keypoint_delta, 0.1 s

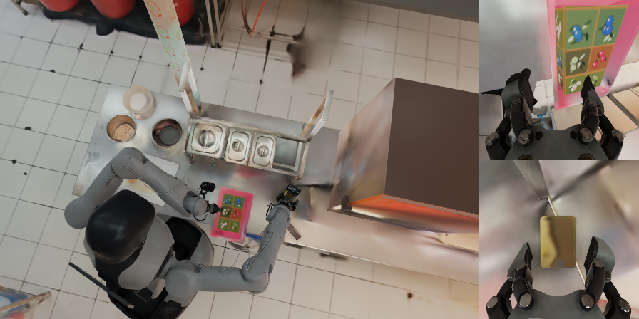R 272 1576 179, 36 79 51, 82 0 -57, 85. L -127 1484 117, 30 95 3, 94 -29 -20, 73. Camera 1607, 0 97 24, 100 0 0

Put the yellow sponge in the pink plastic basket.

R500509499504501498497501503 L451478518505497500497500503
